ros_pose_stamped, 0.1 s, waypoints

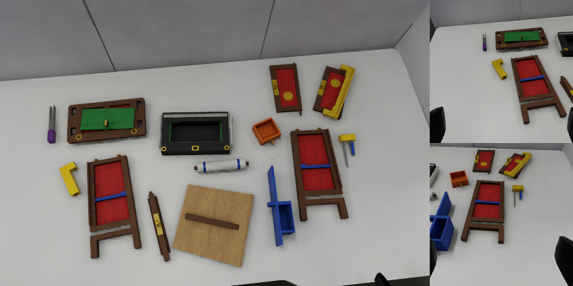R 120 -296 236, 86 5 -51, 5 -100 -1, 99. L 113 301 261, 85 1 -52, -3 -100 -7, 99. Camera 156 6 760, 37 -4 -93, -9 -100 1
right_pose: {position: {x: 0.1203, y: -0.2960, z: 0.2363}, orientation: {x: -0.869, y: -0.019, z: -0.494, w: 0.015}}
right_gripper: {position: 0.0994}
left_pose: {position: {x: 0.1130, y: 0.3012, z: 0.2614}, orientation: {x: -0.872, y: 0.029, z: -0.489, w: 0.024}}
left_gripper: {position: 0.0994}

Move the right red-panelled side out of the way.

right_pose: {position: {x: 0.1266, y: -0.2872, z: 0.2436}, orientation: {x: -0.869, y: -0.019, z: -0.494, w: 0.015}}
right_gripper: {position: 0.0902}
left_pose: {position: {x: 0.1230, y: 0.3012, z: 0.2632}, orientation: {x: -0.884, y: 0.025, z: -0.466, w: 0.017}}
left_gripper: {position: 0.0875}
